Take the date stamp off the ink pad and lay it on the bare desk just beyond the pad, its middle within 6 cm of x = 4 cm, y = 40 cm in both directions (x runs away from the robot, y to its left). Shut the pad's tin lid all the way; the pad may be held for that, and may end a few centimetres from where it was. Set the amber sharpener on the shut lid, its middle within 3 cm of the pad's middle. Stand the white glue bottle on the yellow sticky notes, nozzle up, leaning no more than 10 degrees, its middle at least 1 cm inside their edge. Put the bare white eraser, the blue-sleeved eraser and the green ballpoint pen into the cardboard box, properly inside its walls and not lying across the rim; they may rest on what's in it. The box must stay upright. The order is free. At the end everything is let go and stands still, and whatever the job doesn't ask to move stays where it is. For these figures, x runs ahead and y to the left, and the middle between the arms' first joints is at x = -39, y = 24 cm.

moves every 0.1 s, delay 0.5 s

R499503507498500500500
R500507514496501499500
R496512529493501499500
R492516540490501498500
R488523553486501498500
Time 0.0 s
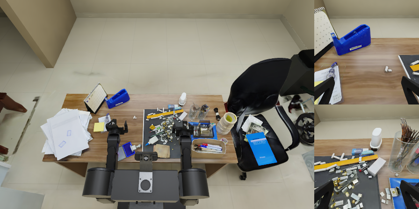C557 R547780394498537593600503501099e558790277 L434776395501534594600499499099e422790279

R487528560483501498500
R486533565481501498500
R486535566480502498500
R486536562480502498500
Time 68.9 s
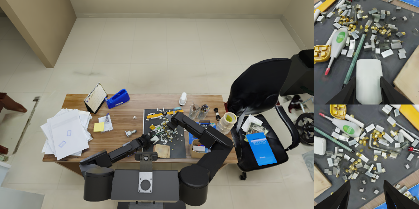C557 R529792393483598513562500579049e600736340 L496811375564561547559500419035e395769321

L496514496497500502500
L497506497497500503516
L497499498497499503516
L498498498498499502510
L502493500
L502496500
L502499500
L502502499
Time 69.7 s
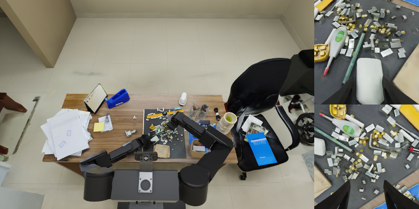C557 R529792393483598513562500579049e600736340 L496811374563563545559500419046e396769321

L500504499
L499505499
L499505499
L500504499
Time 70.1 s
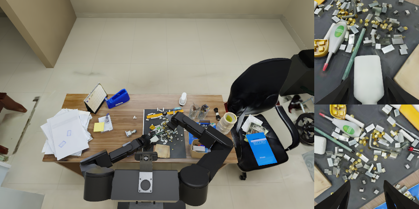C557 R529792393483598513562500579049e600736340 L495812374561565545560500420051e396769321

L500503499
hold
hold
hold
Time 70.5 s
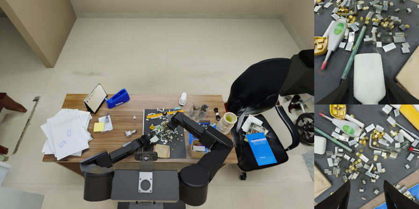C557 R529792393483598513562500579049e600736340 L495814374561565546560500420051e396769321

L500500500500501499487
L500500500500501500487
L499500501500500500492
L500500500500500500495
L499500500500500500495
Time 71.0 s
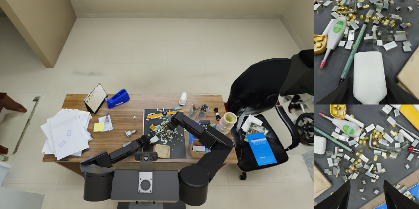C557 R529792393483598513562500579049e600736340 L495815374561564546560500420051e396769320

L500500500500500500495
L500500500500500500506
hold
hold
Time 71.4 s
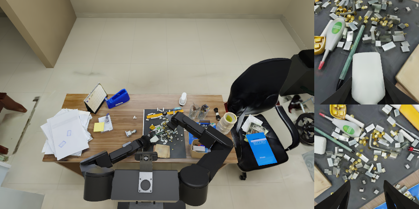C557 R529792393483598513562500579049e600736340 L495815374562564545559500419042e396769320

hold
L500493500500500500504
L500486500
L502474501
L503464502
L502463504503500497500
L501466508505500497500
L500476509504500497500
L499482508503500498500
L498485508503499498500
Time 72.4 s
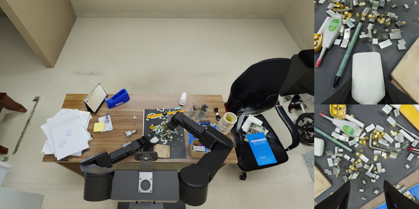C557 R529792393483598513562500579049e600736340 L495814372561567543559498419042e396769320

L499484509504500498500
L499485508504500498500
L498485508503499498500
L499488506
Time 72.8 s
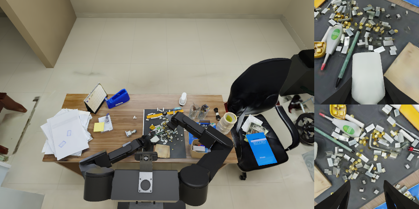C557 R529792393483598513562500579049e600736340 L496808371562566543558498419042e395768321

L501493503
L501497501
hold
hold
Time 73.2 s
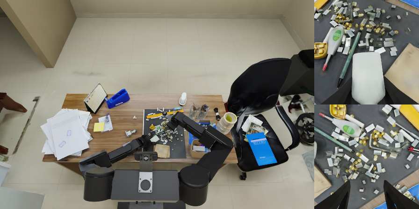C557 R529792393483598513562500579049e600736340 L496807371562565544559498419042e395768321

hold
hold
hold
L494497502500502503500
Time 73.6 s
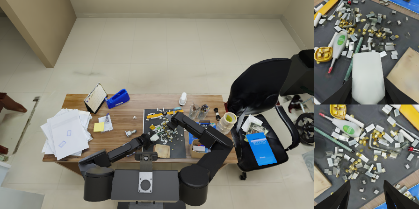C557 R529792393483598513562500579049e600736340 L496804373562564545559499419042e394767322

L487494504499503506500
L474486509500505511500
L466482509499507514500
L454475513499510518500
L446473516498512522500
L436477521498512525500
L433483521498512527500
L428497521497511528500e482461508
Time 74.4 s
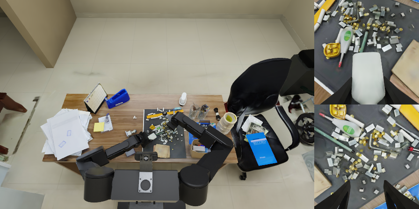C557 R529792393483598513562500579049e600736340 L489801374557572540555503416042e390761325

L424506523496510528500e487466506
L421510524495509528500
L420509526495509529500
L419509526495508529500
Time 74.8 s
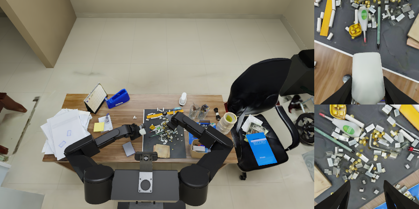C557 R529792393483598513562500579049e600736340 L468790380538588528534515407042e379743332

L419510524495508529500
L419509522495508528500
L418507521495508528500
L426507518495507525500
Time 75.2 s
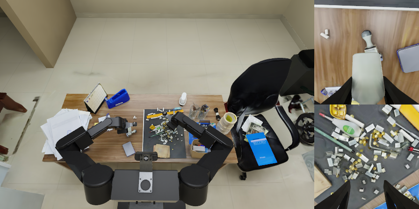C557 R529792393483598513562500579049e600736340 L442790387507598520507520402042e374729336

L436507515495506522500
L452512510496505517500
L465516508496504513500
L483522504497503508500
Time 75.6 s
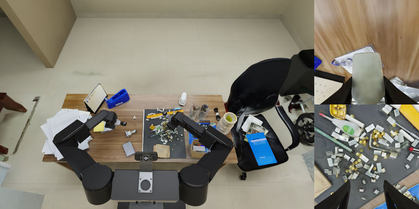C557 R529792393483598513562500579049e600736340 L413791396472594519482514403042e375720340

L494525501497501504500
L499526498497500502500e511506510
L499527496497499502500e511508509
L498524495497500502500
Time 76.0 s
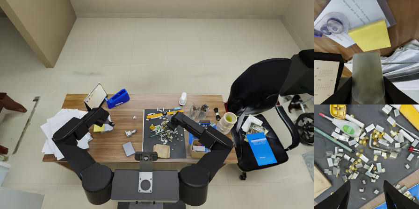C557 R529792393483598513562500579049e600736340 L388793402448583520470504405042e375717342

L499520498
L500518495
L500514494497500502500
L500511495
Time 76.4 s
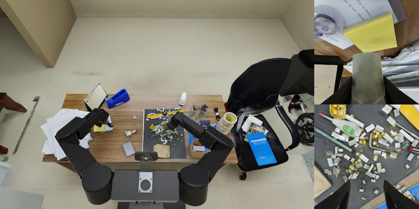C557 R529792393483598513562500579049e600736340 L385798405445581521468503405042e378718344

L500510495
L500510495
L500510495
L500508496
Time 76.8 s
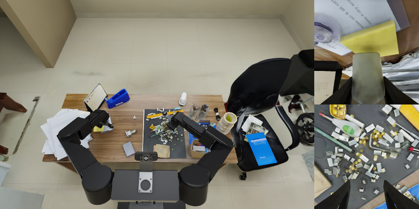C557 R529792393483598513562500579049e600736340 L385802405445581520468502405042e380719345

L499504498
hold
hold
hold
hold
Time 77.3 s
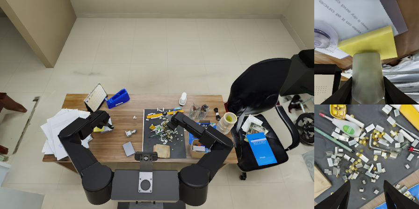C557 R529792393483598513562500579049e600736340 L385804404445581519468501405042e380720346

R494502501 L501501499500500500528
R488504502 L500501499500500500528
R477509504 L501501499500500500519
R466513507e473503522
R455519508e463504527 L504493499
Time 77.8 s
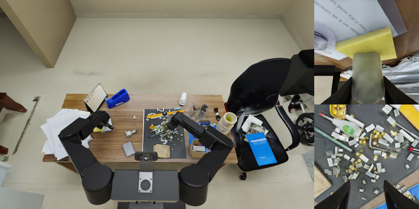C557 R529792393483598513562500579049e600736340 L385805404444581519468500405042e381720346

R453521510 L508486498
R450521511 L515472497
R452522510 L520459498
R464519509 L519454500503502498500
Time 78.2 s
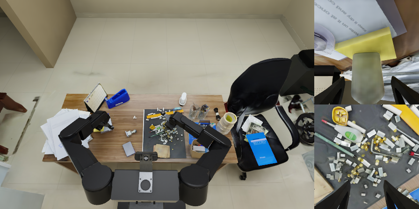C557 R524793394482597514563500578049e596737342 L385805403444580519468500405068e381721346

R472517508 L511452502504501499500
R484513507 L505463502503500500500
R490510505e484495508 L504475502e497472503
R497506504e492494506 L500485501e498477502
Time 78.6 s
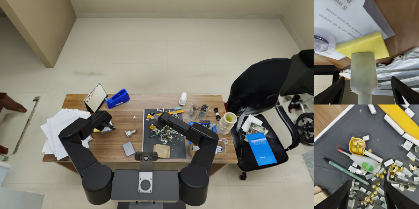C557 R504799398482597513561501579049e581740351 L390801400443581516468496405068e380720346

R501503502 L495487501502502502500
R501503502 L496493500
R500503501 L495494499
R500503501 L495494499
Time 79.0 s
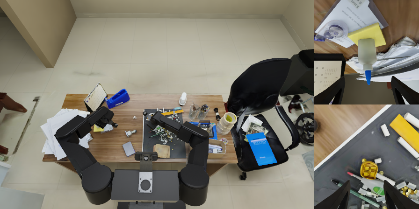C557 R493803399482598513562501579049e570743355 L395789400444581518468498405068e378715345

R500503501 L495494500
R499502500 L496495500
L499496502
L500496502
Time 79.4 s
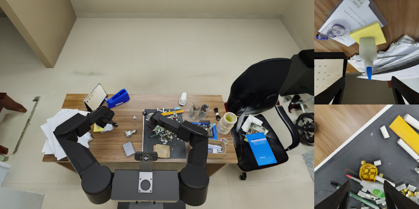C557 R493804400483598513562500579049e569741357 L397787400444581518466498406068e379711346

L500497502
L500498501
hold
hold
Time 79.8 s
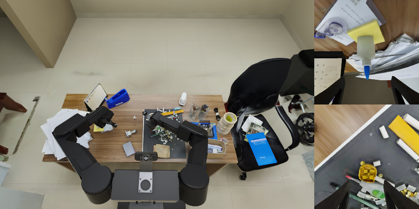C557 R493804401483598513562500578049e568741357 L395786399444581518467498406068e378710346

hold
hold
hold
R501506500500501500500
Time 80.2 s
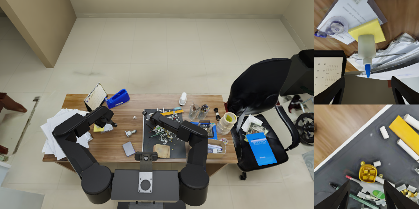C557 R493804401483598513562500578049e568741357 L395786400444581519467499406068e378710346

R501511500500503500500
R502519500499505499500
R502526498499505499500
R501530495498503499500
R502529494
R502521497
R502516497
R501511496
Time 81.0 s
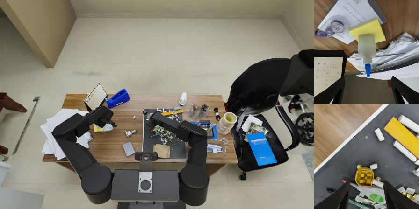C557 R493806403483597515566499575049e567742357 L395785400444581519467499406068e378710346

R501509495
R501507495
R501506494
R500506494499500500479
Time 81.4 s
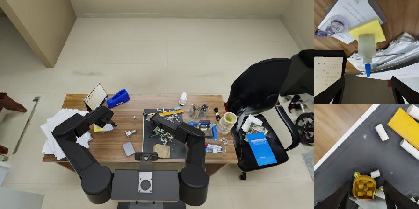C557 R493814403484598515568500574049e564745356 L395785400444581519467499406068e378710346

R500506494499500500479
R501505496499500500488
R502504497500500500495
R502504497500501500495
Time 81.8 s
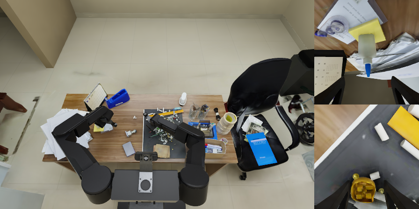C557 R493815403485598515568500574049e564745356 L395785400444581519467499406068e378710346

R500503497499500500495
R500503497499500501505
R501503497
R501503497
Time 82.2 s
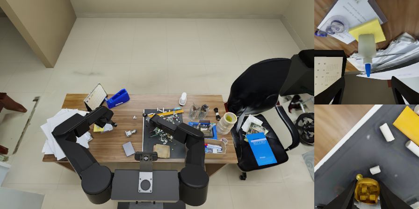C557 R492815402484598514567500574034e563746356 L395785400444581519467499406068e378710346

R501503497
R501503497
R500503497
R501503497
R501503497
R501503497
R501503497
R501503497
R501503497
R501503497
R500496498
R500490498
R499479500
R498469501
R498468505
R498470509503500502500
R498475511503500502500
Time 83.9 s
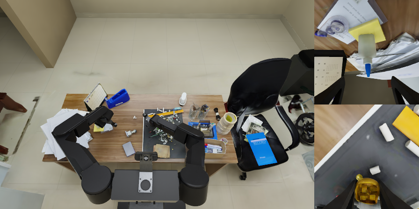C557 R492815402484598514567500574034e563746356 L395785400444581519467499406068e378710346

R499481509
R500485508
R500485508
R500485508
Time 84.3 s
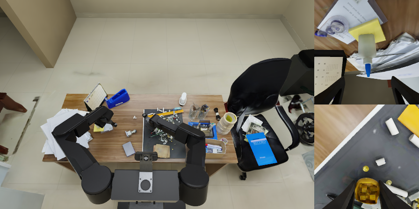C557 R492811399485598512567501574034e565745356 L395785400444581519467499406068e378710346

R500487508
R499493504
R499498501
hold
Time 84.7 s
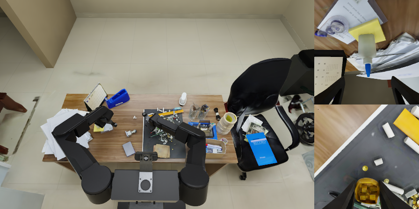C557 R491809400485598512567501574034e565745356 L395785400444581519467499406068e378710346

hold
R494499494
R489499490
R478499479
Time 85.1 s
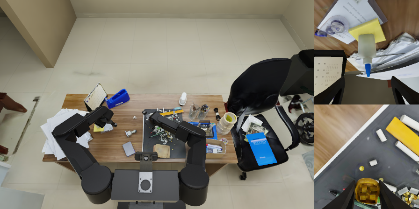C557 R492806402484598514568500574034e566743357 L395785400444581519467499406068e378710346

R472502471
R456502457500496500500
R448507445498496500500e467515500
R443507439498495501500e462514500
R446504441499495500500
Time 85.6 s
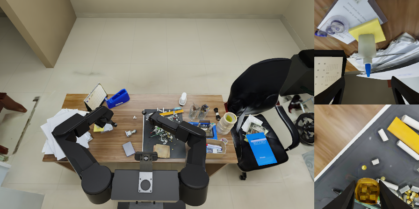C557 R491804401484598514569500572034e565743357 L395785400444581519467499406068e378710346

R446503442499496501500
R447505442498497501500
R453506448499497500500e454507496
R459506454499497500500e458501498
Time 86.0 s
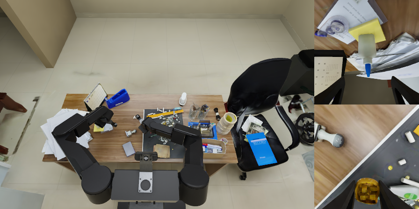C557 R480803391485598516570499571034e559745357 L395785400444581519467499406068e378710346

R472510466499496500500
R479513478
R490522487
R496531489e489508493
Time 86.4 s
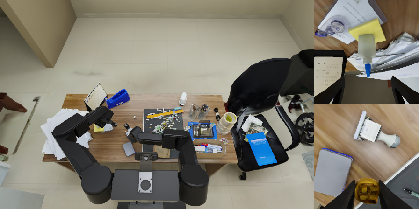C557 R459802371485598515570500572034e542750357 L395785400444581519467499406068e378710346

R500528493e492505495
R501521497500500497500
R498512500
R498509497
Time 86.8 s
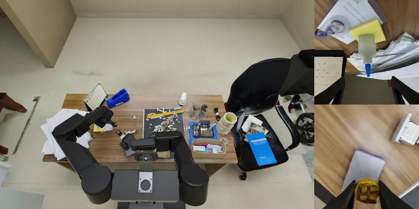C557 R449804361483597515567501574034e532750356 L395785400444581519467499406068e378710346

R497507495
R497507495
R497507495
R497507495
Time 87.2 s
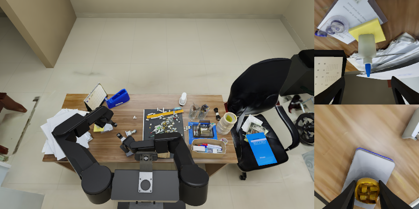C557 R449811359484598514567501574034e530752355 L395785400444581519467499406068e378710346

R498505496
R499503498
hold
hold
hold
